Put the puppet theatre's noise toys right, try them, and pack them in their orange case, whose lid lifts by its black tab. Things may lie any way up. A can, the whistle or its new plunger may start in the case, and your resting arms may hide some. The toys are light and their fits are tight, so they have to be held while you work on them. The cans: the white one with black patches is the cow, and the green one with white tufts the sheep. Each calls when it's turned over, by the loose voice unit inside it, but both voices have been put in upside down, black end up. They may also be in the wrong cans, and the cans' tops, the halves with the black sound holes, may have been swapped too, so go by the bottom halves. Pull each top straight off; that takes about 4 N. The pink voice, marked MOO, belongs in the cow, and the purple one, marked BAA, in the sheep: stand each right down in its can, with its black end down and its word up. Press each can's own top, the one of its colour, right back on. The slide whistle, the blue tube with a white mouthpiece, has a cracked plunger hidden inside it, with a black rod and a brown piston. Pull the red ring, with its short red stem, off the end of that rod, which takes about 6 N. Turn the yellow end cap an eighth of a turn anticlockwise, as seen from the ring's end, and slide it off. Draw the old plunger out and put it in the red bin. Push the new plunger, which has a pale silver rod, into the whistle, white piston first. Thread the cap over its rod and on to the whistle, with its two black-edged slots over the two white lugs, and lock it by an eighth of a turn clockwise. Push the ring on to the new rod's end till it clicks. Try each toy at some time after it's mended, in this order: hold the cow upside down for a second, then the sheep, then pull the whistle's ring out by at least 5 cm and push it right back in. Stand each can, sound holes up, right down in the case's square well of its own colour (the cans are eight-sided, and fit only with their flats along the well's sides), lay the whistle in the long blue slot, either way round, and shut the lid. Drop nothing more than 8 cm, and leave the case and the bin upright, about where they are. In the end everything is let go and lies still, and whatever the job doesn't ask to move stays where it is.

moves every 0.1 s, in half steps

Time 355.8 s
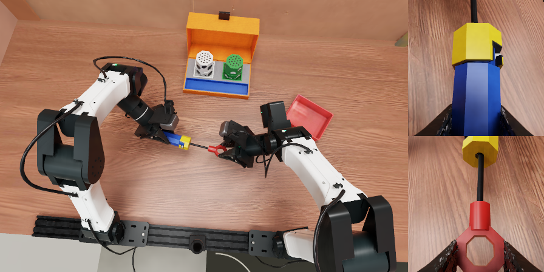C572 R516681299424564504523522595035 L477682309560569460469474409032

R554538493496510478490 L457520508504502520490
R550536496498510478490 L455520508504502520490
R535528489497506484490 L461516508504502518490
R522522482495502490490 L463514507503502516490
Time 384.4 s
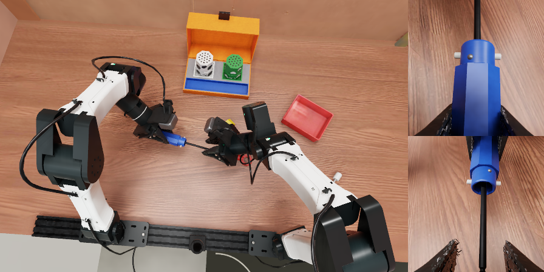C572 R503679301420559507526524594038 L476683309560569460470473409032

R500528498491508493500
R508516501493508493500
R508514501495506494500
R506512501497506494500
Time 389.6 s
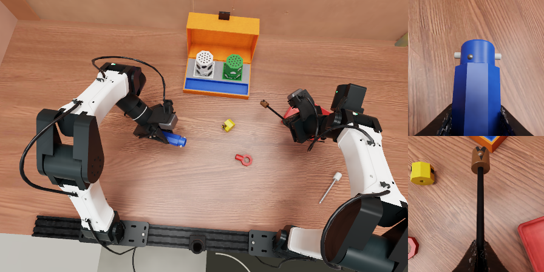C572 R567676322460581542582512556005 L476683309560569460469473409032

R658490542498548474500
R662492542498548474500
R644506533498542476500
R625518527498536478500
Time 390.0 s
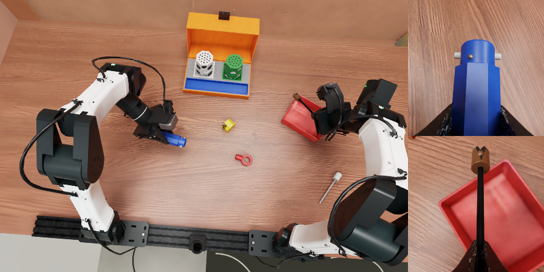C572 R589678328480586547593503535005 L476683309560569460469473409032

R577542509495524486500
R542560498495516492500
R519560492496508496500
R509564485494506501500
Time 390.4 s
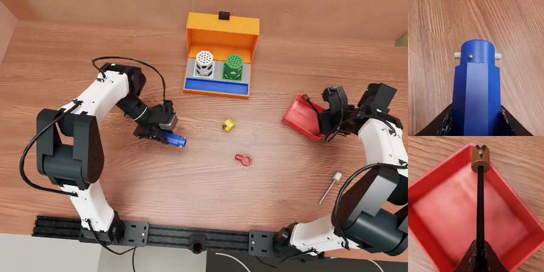C572 R595684330487587548596498529006 L476683309560569460469473409032

R507550485492504503500
R502546480488504505500
R492538481488502503500
R483534485488498503500
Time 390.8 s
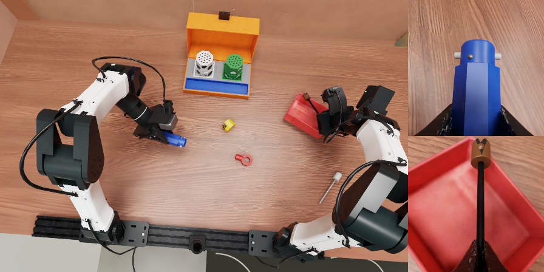C572 R596687330488586550596498528005 L476683309560569460469473409032

R485532485490498503500
R489530485490500503500
R489530485490500503500
R489530485490500503500
R489530485490498503500
R489530487490498503500
R491526487490498501500
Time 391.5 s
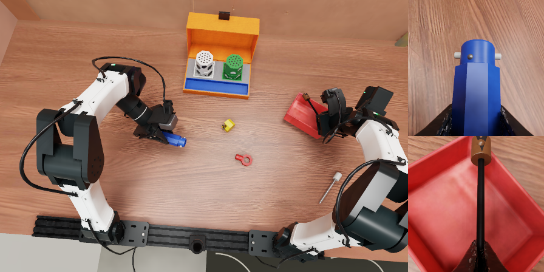C572 R596688330487586549596498528005 L476683309560569460469473409032

R491524489492498501500
R491522489492498501500
R491520489492498501500
R491520491494498501500
R491518491494498501500
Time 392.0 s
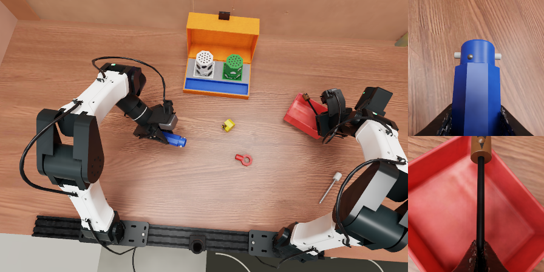C572 R596688329487587548596499528005 L476683309560569460469473409032

R491518491494498501500
R491518491494498501500
R491516491494498501500
R491516493494498501500
R491516493494498501500
R491516493494498501500
R491516493494498501500
R491516493494498501500
R491514493
R493512495
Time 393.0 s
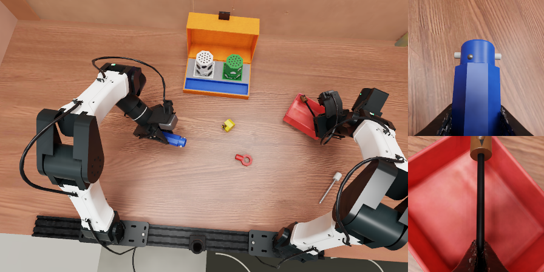C572 R594692328486588544596501529005 L476683309560569460469473409032

hold
R511482509506500497500
R511476511508500497500
R511476513510500497500
